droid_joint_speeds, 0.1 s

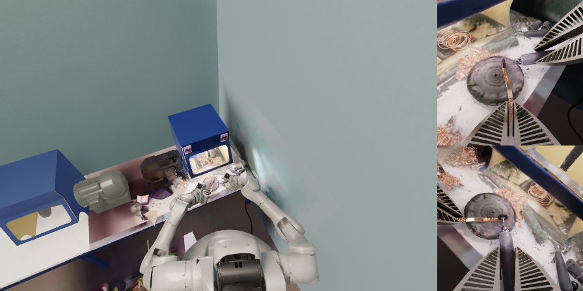R joints -23 -21 -40 -97 -19 -59 46, 621 -14 49, 47 36 -81, 84 -47 28, 23. L joints 42 28 19 -110 -23 65 -12, 566 98 22, 54 -38 -75, -54 -84 5, 7. Camera -122 46 1322, 65 -2 -76, -6 -100 -2

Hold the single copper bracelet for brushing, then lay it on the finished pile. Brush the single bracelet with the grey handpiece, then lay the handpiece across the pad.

[0.11, -0.03, -0.01, -0.10, -0.02, -0.13, 0.14, 1.00, 0.00, 0.00, 0.00, 0.00, 0.00, 0.00, 0.00, 1.00]
